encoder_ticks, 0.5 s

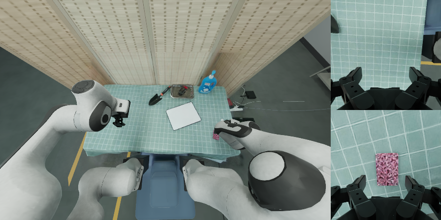R joints 9 -1 -50 -164 6 163 -74, 273 -483 69, 3 3 -100, -30 -95 -4, 72. L joints -1 -40 1 -153 0 112 45, 332 249 317, -1 -1 -100, -100 0 1, 85. Camera 152 -25 891, 38 2 -92, 2 -100 -1
2149,2038,1483,186,2118,3905,1201,72,2037,1592,2058,311,2048,3322,2558,85

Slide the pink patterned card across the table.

2132,2153,1579,219,2332,3940,1045,72,2037,1592,2058,311,2048,3322,2558,85
